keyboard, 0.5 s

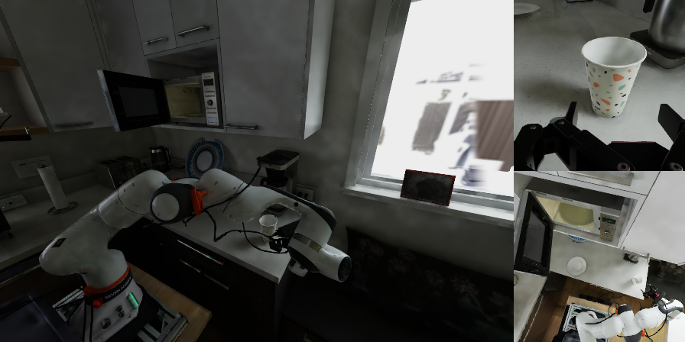R 88 561 639, -44 37 82, 88 0 47, 88. Camera 648, -1 36 93, 100 2 0

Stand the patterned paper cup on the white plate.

> a19 f12 w36
